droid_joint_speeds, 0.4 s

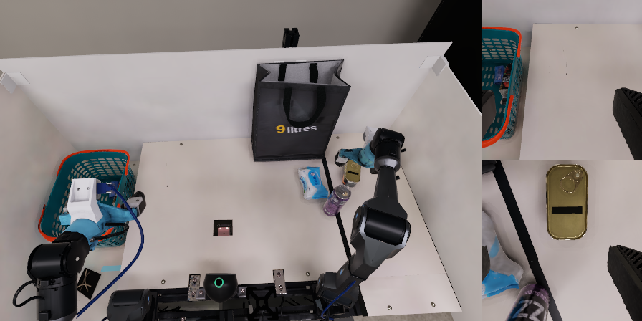R joints -26 102 -90 2 67 -5, 382 -444 299, 26 -8 -96, -32 -95 -1, 95. L joints -1 43 -67 -1 68 0, 217 285 483, 77 -1 -64, 0 -100 2, 95. Camera -87 -21 1114, 54 -2 -84, -5 -100 -1

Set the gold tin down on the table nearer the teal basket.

[-0.03, 0.18, -0.14, 0.00, -0.02, -0.02, 0.00, 0.00, 0.00, 0.00, 0.00, 0.00, 0.00, 0.00]
